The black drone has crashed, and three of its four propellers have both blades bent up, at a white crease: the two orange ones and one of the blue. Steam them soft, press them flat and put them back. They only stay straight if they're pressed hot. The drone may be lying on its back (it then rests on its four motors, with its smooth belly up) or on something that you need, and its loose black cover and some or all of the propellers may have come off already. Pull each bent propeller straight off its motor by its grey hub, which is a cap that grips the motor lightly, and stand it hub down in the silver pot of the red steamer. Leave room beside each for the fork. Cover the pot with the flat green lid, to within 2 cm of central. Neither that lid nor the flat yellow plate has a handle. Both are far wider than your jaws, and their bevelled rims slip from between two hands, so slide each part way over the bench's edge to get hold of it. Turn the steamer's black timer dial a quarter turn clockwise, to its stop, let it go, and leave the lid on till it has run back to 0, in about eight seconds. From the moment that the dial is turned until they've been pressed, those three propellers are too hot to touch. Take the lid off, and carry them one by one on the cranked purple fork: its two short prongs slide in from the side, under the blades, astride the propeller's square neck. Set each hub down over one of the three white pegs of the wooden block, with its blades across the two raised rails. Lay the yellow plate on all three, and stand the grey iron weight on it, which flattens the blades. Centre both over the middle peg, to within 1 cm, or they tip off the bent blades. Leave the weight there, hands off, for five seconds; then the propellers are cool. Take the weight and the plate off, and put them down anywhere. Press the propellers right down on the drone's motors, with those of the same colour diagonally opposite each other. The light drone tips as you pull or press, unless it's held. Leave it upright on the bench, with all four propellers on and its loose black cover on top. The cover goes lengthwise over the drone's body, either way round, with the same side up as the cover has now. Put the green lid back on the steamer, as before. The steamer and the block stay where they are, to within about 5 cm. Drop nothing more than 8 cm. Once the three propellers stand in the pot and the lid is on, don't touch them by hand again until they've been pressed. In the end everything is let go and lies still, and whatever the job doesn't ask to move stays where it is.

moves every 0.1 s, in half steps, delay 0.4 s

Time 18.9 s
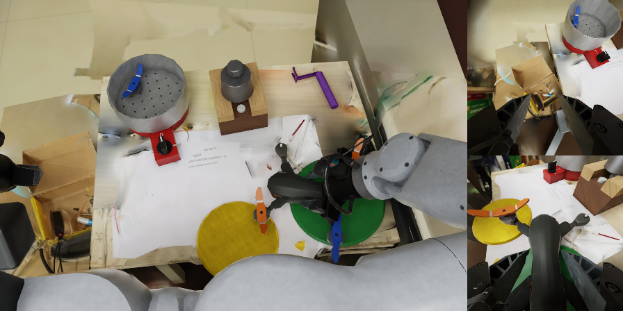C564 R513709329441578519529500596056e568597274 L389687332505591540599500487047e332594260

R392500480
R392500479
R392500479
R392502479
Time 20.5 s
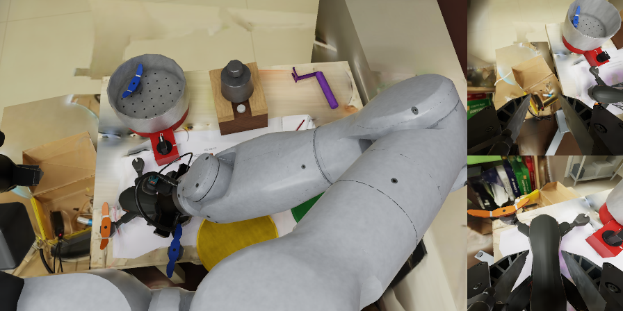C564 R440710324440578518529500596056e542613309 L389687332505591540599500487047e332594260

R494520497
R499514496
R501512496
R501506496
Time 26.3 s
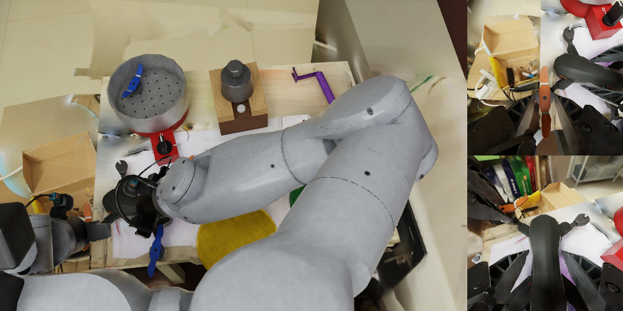C564 R433715325439577518528500596056e534618312 L412709311496593537600500509031e346609287

R504502499 L505482507
R504502499 L505490507
R504502499 L503496507
R504502499 L503496507
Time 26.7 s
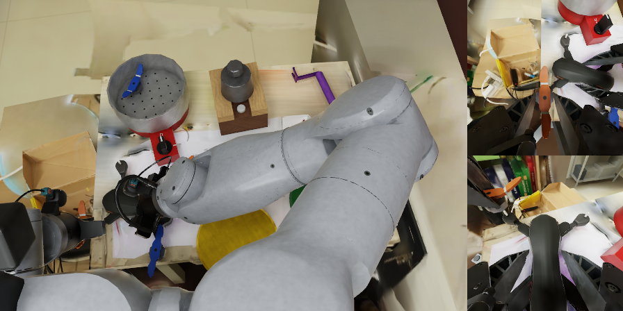C564 R433715325439577518528500596056e534618312 L412703311496593537600500509031e345607286

R504502499 L503496507
R504502499 L503496507
R504502499 L503498505
R504502499
R504502499
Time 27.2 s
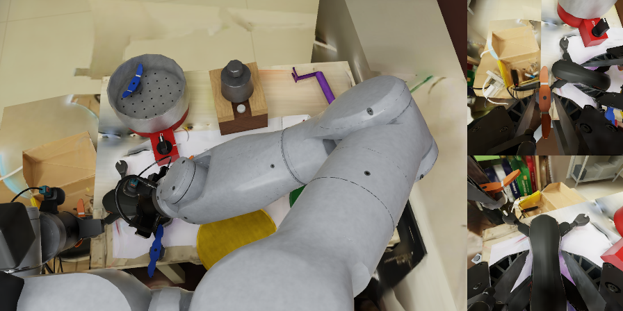C564 R433715325439577518528500596056e534618312 L413702311497593537600500509031e344606285

R504502499
R504502499 L501490518500512500490
R504502499 L503482539500522500490
R504502499500500500514 L499462579502540502490
R504502499500500500509 L501450607502558502490
R502502500500500500516 L510446627504546499490
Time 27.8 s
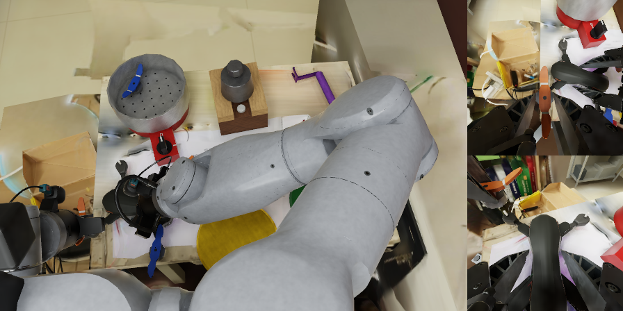C564 R433715325439577518528500596056e534618312 L414702312499593537600499504031e344604285

R495494505502500502509 L520450628505528497490
R497482504502500502506 L545462626503514494490
R500472502 L559472626501504494490e555504566
R508452503 L566484619499500494490e563516568
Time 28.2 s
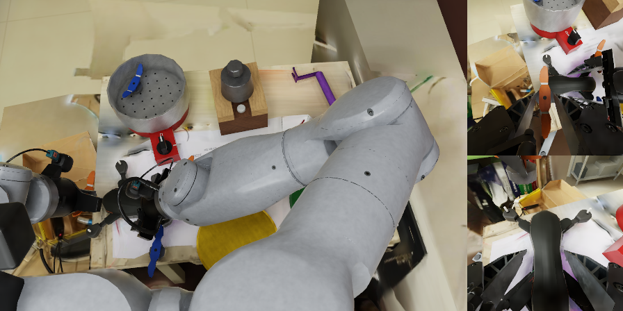C564 R434716324440578517528500596068e535617312 L416694329512593534596499471031e344597287

R512438502 L565494608499500492490
R517434510505490495500 L564502606499500492490
R520438517505478491500 L563506608497500492490
R526452528510458483494 L565514610497500492490
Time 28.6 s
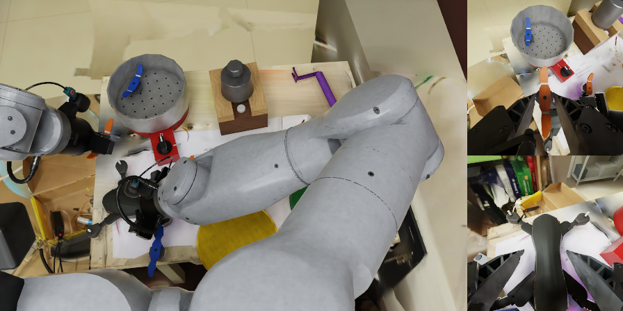C564 R434711323440578517528501596073e537615311 L426688353518593533594494465031e353595297

R536470533514444476494 L565520612499498494490
R537480540514440476492 L549520584499498496490
R535484539511438479495 L535516555
R535490537508436483492 L514510526
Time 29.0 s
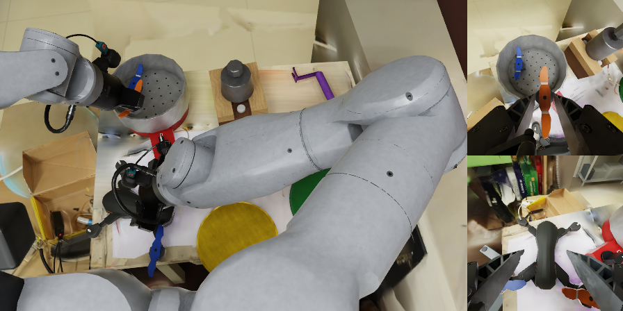C564 R440700324445583506505496600070e538603313 L441689378525592531593487465031e370599309

R535494535506434485494 L505506509
R535500535504434486492
R535506535502434488495
R536512533497434492493e447512521
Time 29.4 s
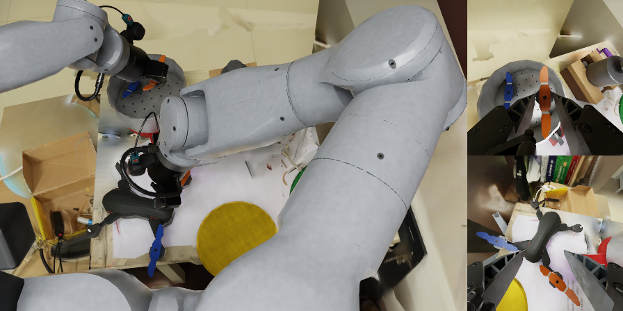C564 R447698329456589490464493593062e533593317 L447691388526591531593485465031e381602313

R534516531495434495495e447526519
R523518523494454499495
R514514514496468499500
R505508505498484498500
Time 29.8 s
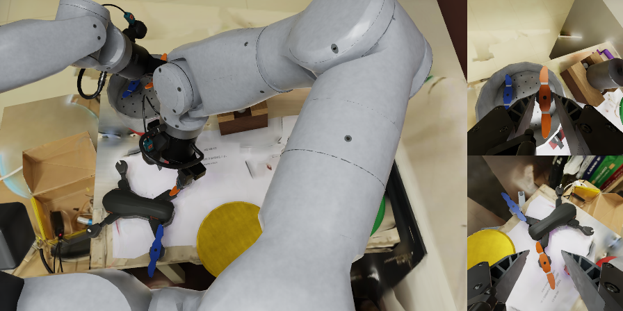C564 R455699335473592472424498565053e523590322 L447691388526591531593485466031e382602314

hold
hold
hold
hold
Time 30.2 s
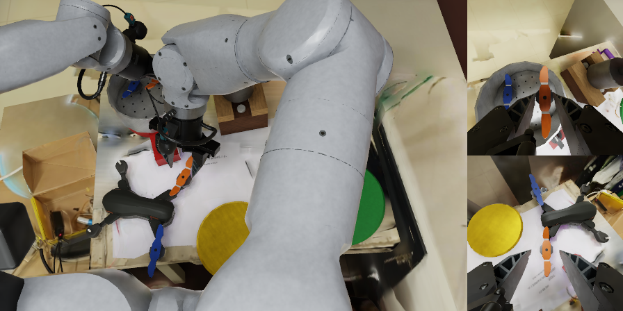C564 R459702338482591464411500545048e517593324 L447691388526591531593485466031e382602314

L500506500
L502512500
L502532500
L500548500
L498558498
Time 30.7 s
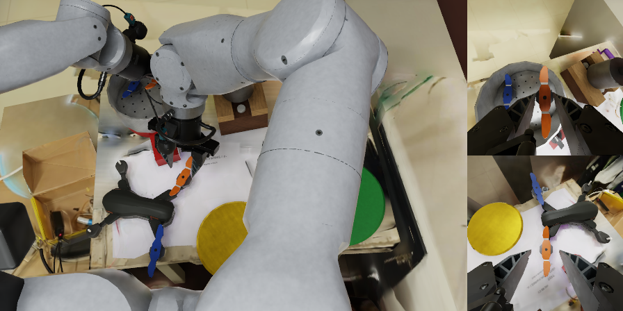C564 R459702338482591464410500544048e516593324 L447692388526591531593485465031e383603314

L498556498
L500546498
L498536498
L500522500
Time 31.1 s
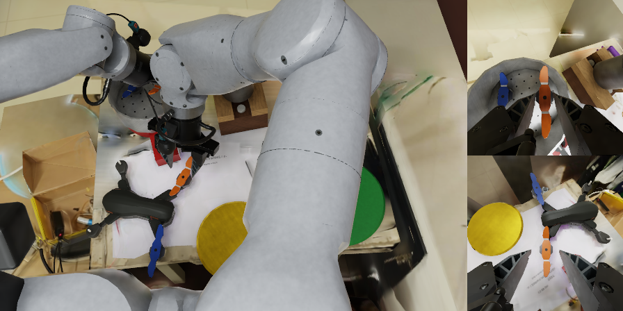C564 R458702338482591463410500544048e516593324 L447701388526591531593485465031e385607314

L498514500
L500504502500500498514
L498502500500500498507
hold
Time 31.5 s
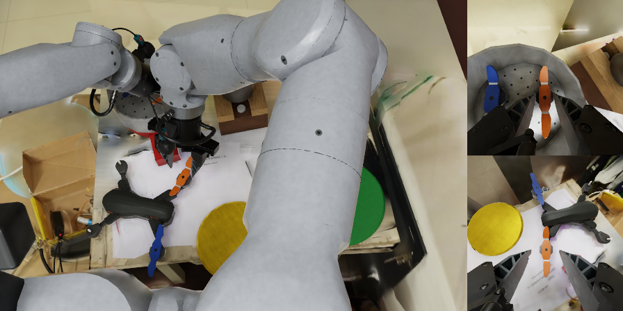C564 R458702338482591463410500544048e516593324 L447707388526592531593485465031e387610314

hold
hold
hold
hold
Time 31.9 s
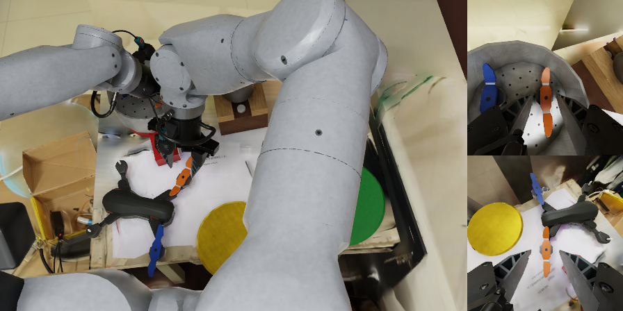C564 R458702338482591463410500544048e516593324 L447707388527591531592484465038e388611314

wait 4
L500492500
L500482500
L502460502
L503444505
L498428502502504500500
L490418497502506500500
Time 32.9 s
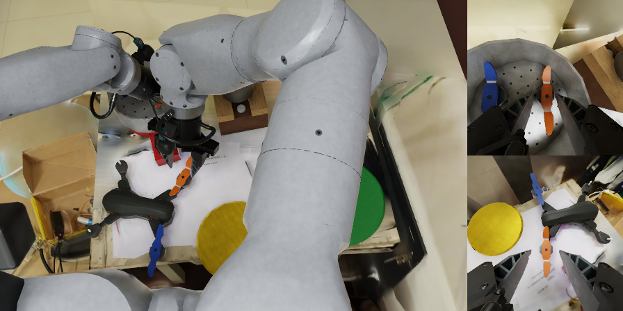C564 R458702338482591463410500544048e516593324 L447707387527591531593485465037e386610313

L454444471508524499507
L421476444514544500507
L393500426514548504510
L398498425514548502507
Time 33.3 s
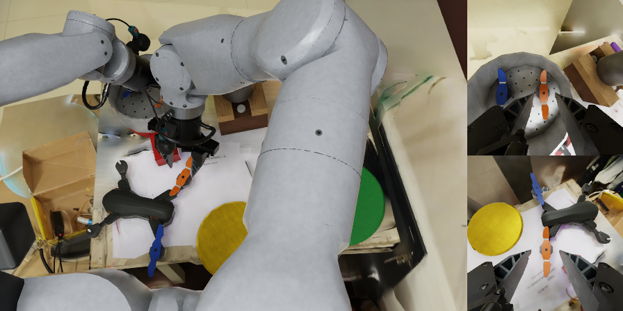C564 R458702338482591463410500544048e516593324 L445693385528591530590485460038e377603311

L411496431514548502510
L418498436514546502507
L434502428512548500509e439486443
L441510417510550499506e445492444
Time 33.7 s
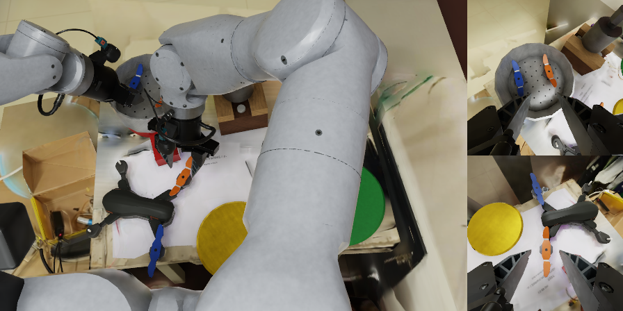C564 R458702338482591463410500544048e516593324 L429692374537588529573492433049e362596304

L495522408505552497507
L542532405501556494505
L568534407501560492507
L566538406499560492505
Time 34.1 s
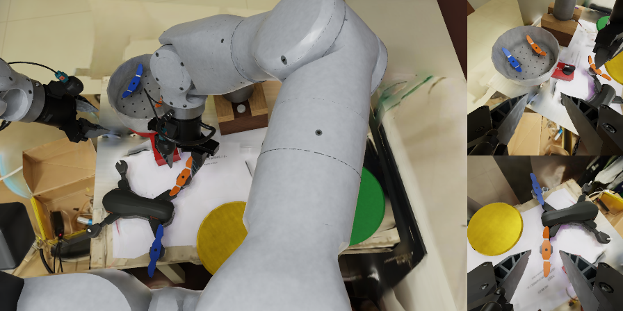C564 R458702338482591463410500544048e516593324 L415693358546586522544500410060e351593295

L566538406497558493506
L566540408499556494500
L550530432499542496500
L533522454498528498500
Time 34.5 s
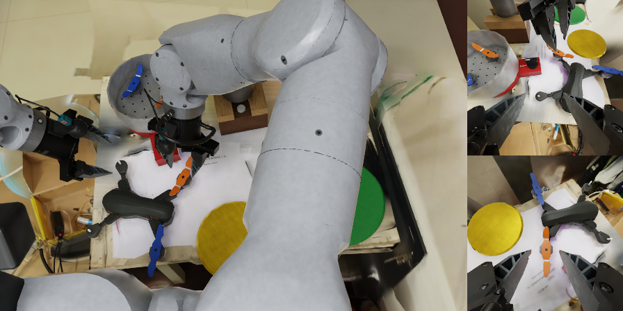C564 R458702338482591463410500544048e516593324 L426699340556583502503501400068e351594295

L515510482500514500500
L505504493
Le497508495
Le497508495
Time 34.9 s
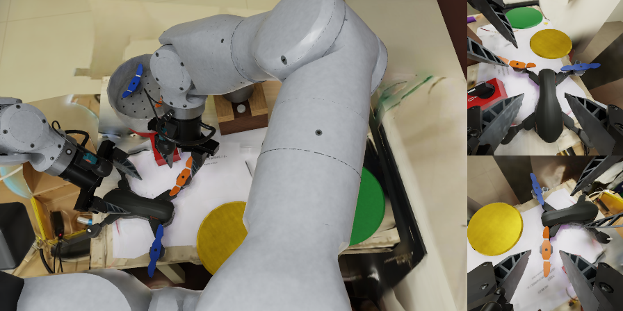C564 R458702338482591463410500544048e516593324 L436705325557581484473501404072e356597300

L501498504
L499498504
L499498504
hold
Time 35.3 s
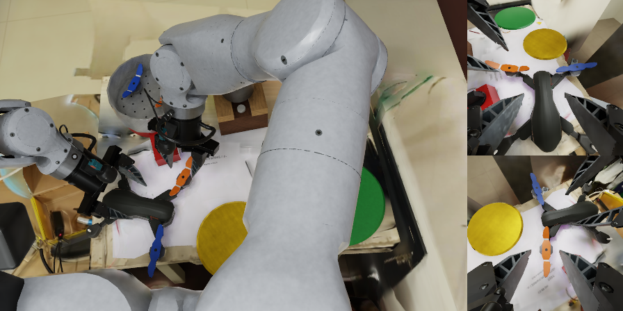C564 R458702338482591463410500544048e516593324 L437706324556581483470500404072e357598301

hold
L500506500
L500514500
L503528496
L505536497
L503540494
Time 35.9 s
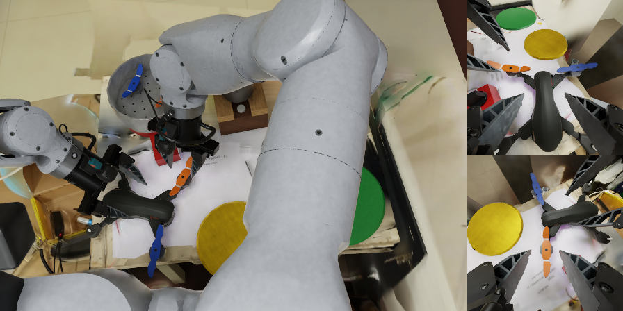C564 R458702338482591463410500544048e516593324 L436706325556581483471500404072e358599301

L501540496
L499530496
L499520496
L501510496498498500469
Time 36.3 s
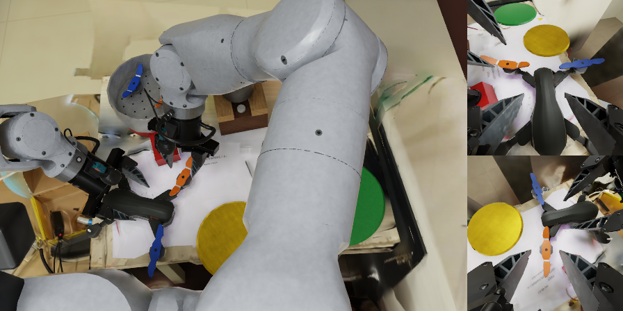C564 R458702338482591463410500544048e516593324 L437712325556581483471501404072e359602302

L501506496498498500469
L500502498500500500480
L500502498500500500486
L500502498500500500486
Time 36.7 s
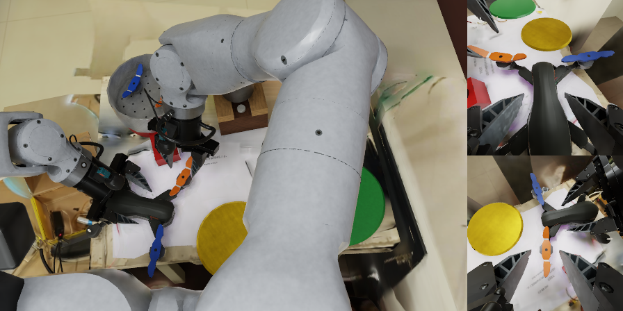C564 R458702338482591463410500544048e516593324 L437716324556581483471500404061e361605303

L500502498500500500486
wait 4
R500508500
R500516500
R498528498
R496536497
R499538496
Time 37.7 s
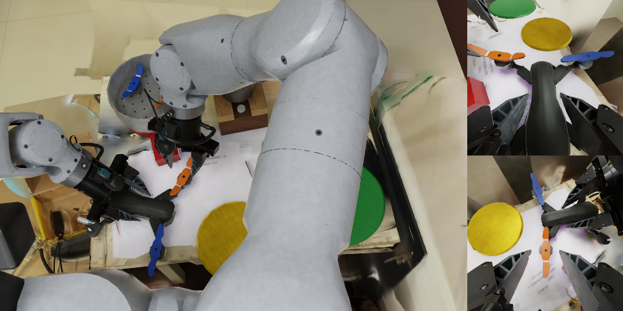C564 R459702338482591463410500544048e515594324 L437716324556581483471500404055e361605303

R498534498
R500524498
R500516498
R500508500500500502470
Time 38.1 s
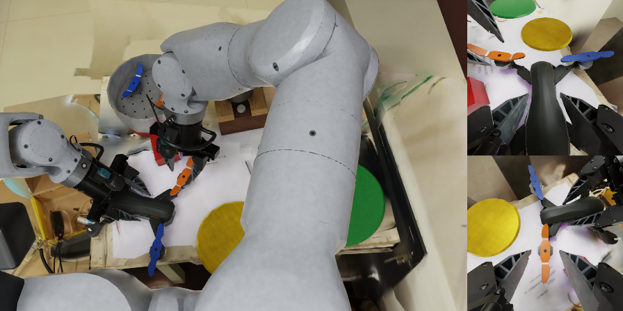C564 R458708338482591464410500544048e514597324 L437716324556581483471500404055e361605303

R498504500500500502470
R500502500500502500482
R500502500500502500488
R500502500500500500488
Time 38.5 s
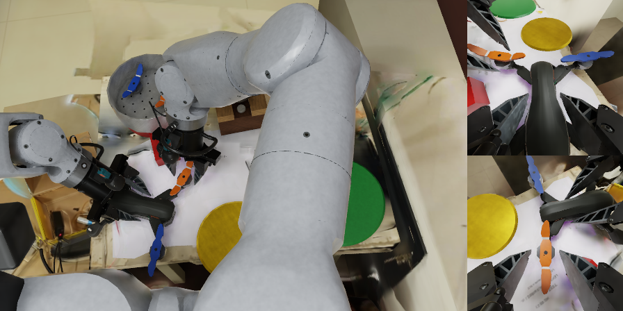C564 R458711338482591463410500544037e512600324 L437716324556581483471500404055e361605303

R500502500500500500488
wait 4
R500498500
R500496500
R500486500
R500476502
R500460502
R500452502
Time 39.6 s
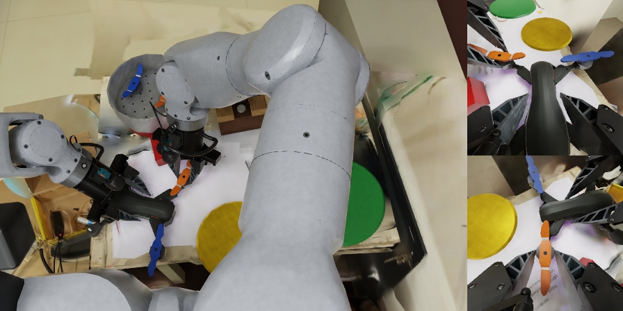C564 R458712337482591463410500544030e513600324 L437716324556581483471500404055e361605303

R501456506
R501466506
R499482504
R499492504
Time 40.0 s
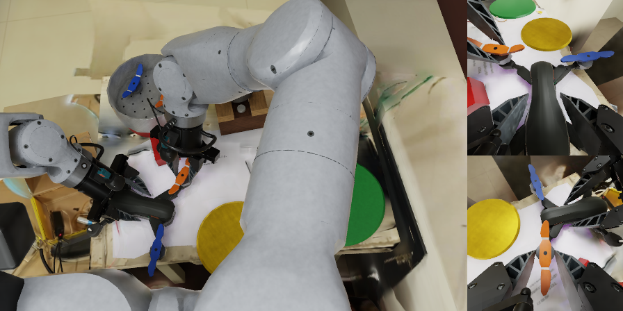C564 R458705337482591462410500544030e514597324 L437716324556581483471500404055e361605303

hold
hold
hold
hold
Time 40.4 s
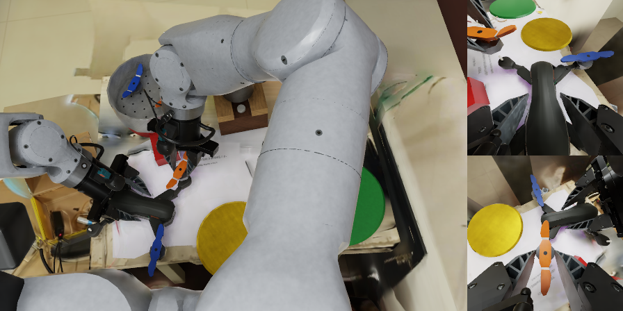C564 R458702337482591463410500544030e516593324 L437716324556581483471500404055e361605303

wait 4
R497484506
R494468511500502500490
R488466525502532500490 L498502500500500500514
R485474532502560500490 L498502500500500500510
R488474541502570500490 L498502500500500500516
R485472546500572500490 L500500500500500500509
R481472550500572502490 L498486502500500500505
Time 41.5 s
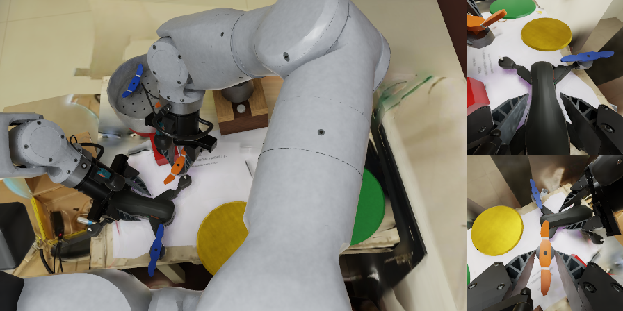C564 R456697340479591465415500553030e518591323 L437716324556581483471500404057e361605303

R481476550502570502490 L494472501
R483480548502572500490 L489448505
R483482548500572500490 L485436506
R482488544500570502490 L447434519502470500486
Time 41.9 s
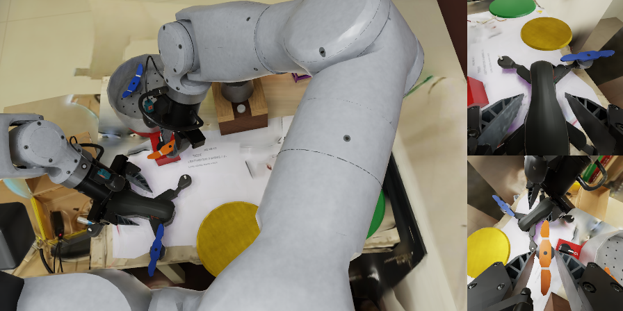C564 R453692349464591481453500588030e525589321 L437716324556581483471500404073e360604302

R482494540500570502490e524542489 L409436529502440500486
R482498538500570500490e517550492 L389442529500428500478
R480498538498570502490 L395444527500430500485
R480502538498570502490 L397446526500430500477
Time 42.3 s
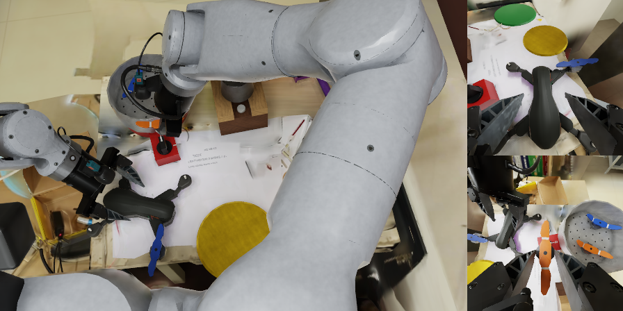C564 R449688360459591503505499600030e530591319 L432705326557581487478500402068e353598296

R480504538500570500490 L397444528502430500484
R479508533498570500490 L422456521502448498486
R475508535500568502490e449528517 L451468515502466498493
R474510541500570502490e434522521 L479482509500484498500
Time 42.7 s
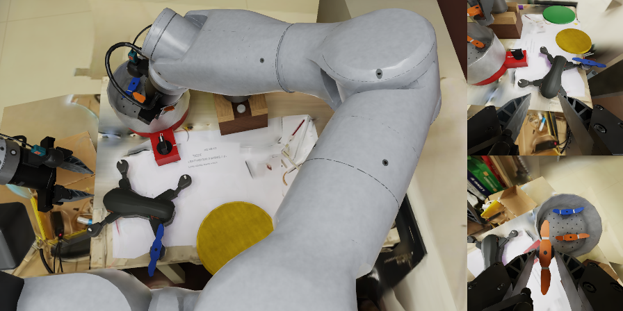C564 R446686370466591524555499583030e531599318 L410695332554582516529500404040e338593276

R475510545500570498490 L495488505
R473514545500570500490 L502494502
R470518542500568500490 L499496504
R472522538498568500490 L501496504
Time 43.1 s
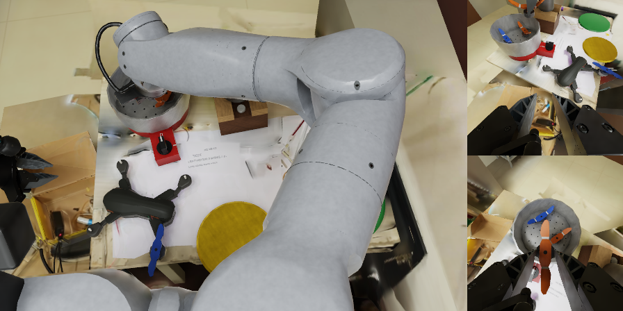C564 R444687379482591538590500544030e522607320 L398689335548582531554500416026e333593261

R470520538498570500490 L501496504
R477514519500540500490 L502496502
R480508499500510500490
R495504495
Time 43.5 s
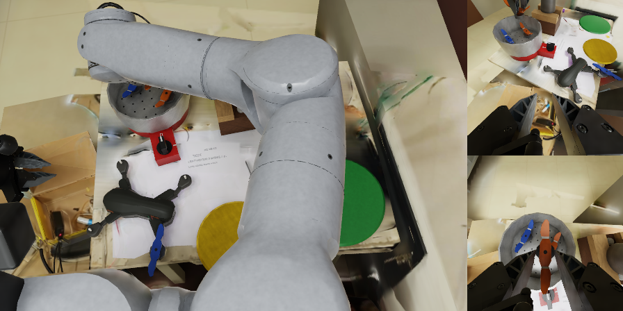C564 R441689389504591542600499493030e506612323 L398689335548582531554499416026e332593260

hold
hold
hold
hold
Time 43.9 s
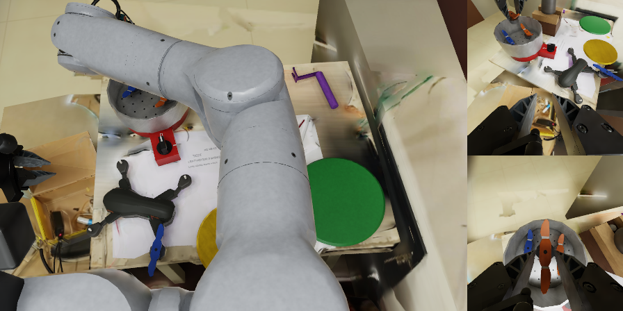C564 R438690392511591540597499476030e495614322 L398689335548582531554500416026e332593260

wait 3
R499504508500512500490
R496506516500524500490
R493504509500516502490
R492502501
hold
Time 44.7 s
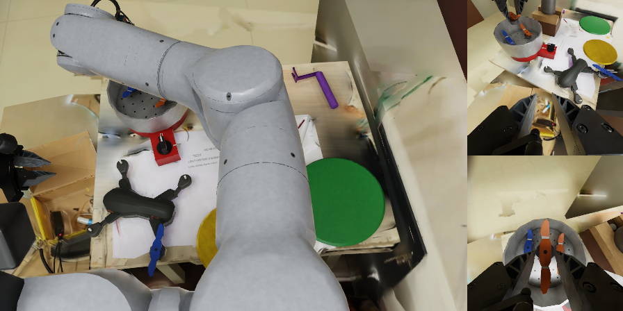C564 R438691392512591540596499473030e493614322 L398689335549582531554500416026e332593260

hold
hold
hold
R500508498
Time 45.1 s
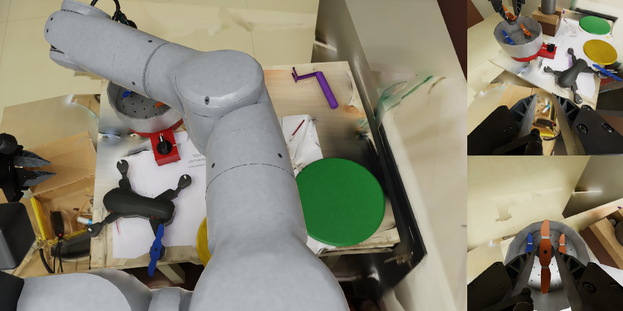C564 R437691393514591539594500466030e489615321 L398689335549582531554500416026e332593260

R501514496
R503532496
R503546496
R501556494
R499556494
R499546496
R501536496
